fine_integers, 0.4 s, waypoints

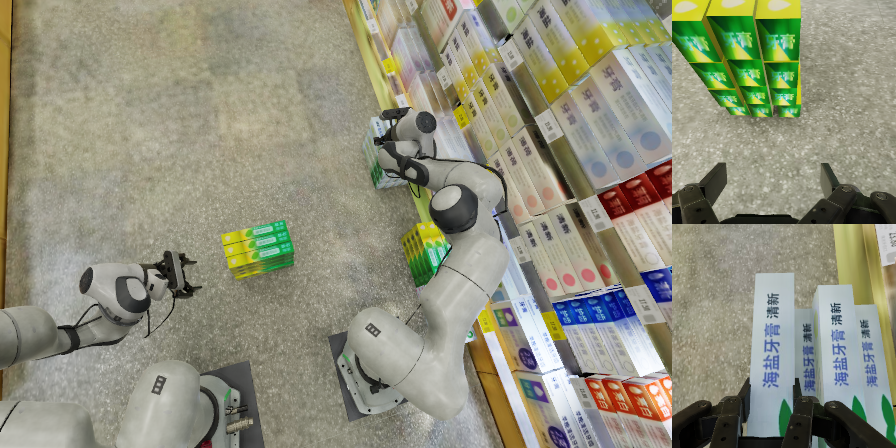R 733 -550 208, 40 -1 -92, -2 -100 0, 38. L 390 239 120, 3 -58 -81, -100 -5 0, 88. Camera 101 -24 1317, 28 -21 -94, -26 -96 13
73287,-54980,20756,30689,-269,6442,3813,38996,23877,12040,19187,-18226,6144,8757

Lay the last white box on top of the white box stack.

73289,-55147,20693,30714,-215,6485,0,38955,23908,12085,19166,-18165,6172,8742
